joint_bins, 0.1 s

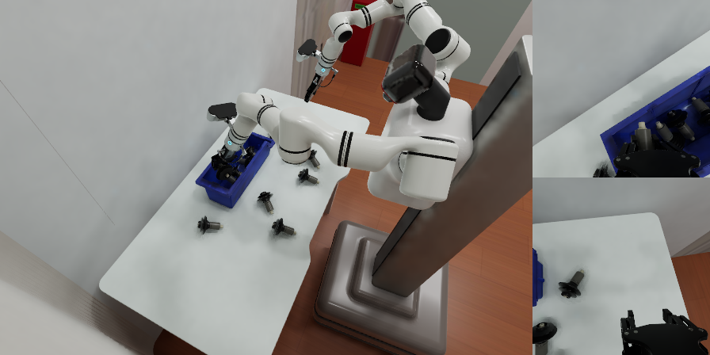R joints 48 49 -146 -92 79 60 51, 386 -367 162, 24 -11 -97, -19 -98 6, 52. L joints -82 -91 151 46 -74 -58 -17, 549 130 167, 44 4 -90, -49 -83 -28, 26. Camera 127 691 971, 25 -56 -79, -92 -40 0

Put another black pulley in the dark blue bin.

128 128 128 128 128 128 128 214 132 116 124 103 120 135 153 0
